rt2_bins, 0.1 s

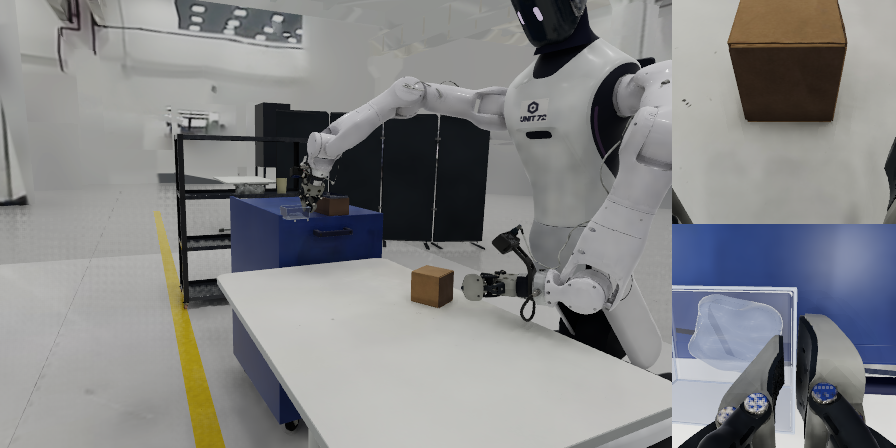R 513 -591 178, 8 -44 -89, -99 3 -10, 7. L 380 58 76, 36 -93 -11, -93 -36 0, 114. Camera 1152 790 377, -48 -86 -16, -88 48 1

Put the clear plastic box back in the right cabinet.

0 128 128 128 128 128 128 204 128 128 128 128 128 128 1
